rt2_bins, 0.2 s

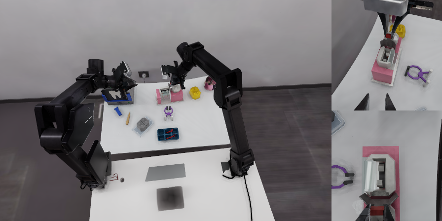R 447 -62 147, -4 49 -87, 100 8 0, 13. L 399 122 241, 27 -80 -54, -95 -32 0, 14. Camera -115 12 931, 46 -3 -89, -10 -100 -2

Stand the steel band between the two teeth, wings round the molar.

0 128 129 121 129 124 130 255 126 131 121 132 132 141 214
